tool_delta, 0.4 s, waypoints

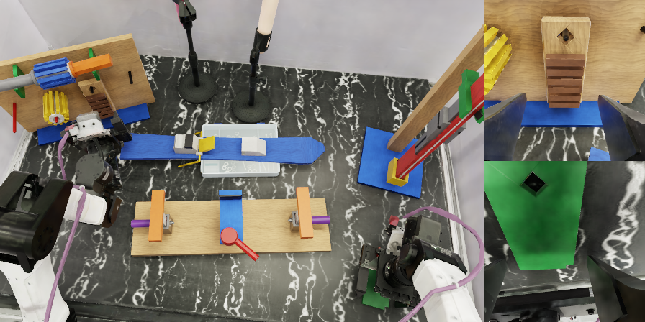R 321 875 68, 0 100 0, 96 0 -27, 84. L -336 776 465, -28 -11 95, 96 -1 28, 75. Camera 893, 1 91 41, 100 -1 0

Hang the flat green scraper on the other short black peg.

R499499504500499500501 L500500500500500500501
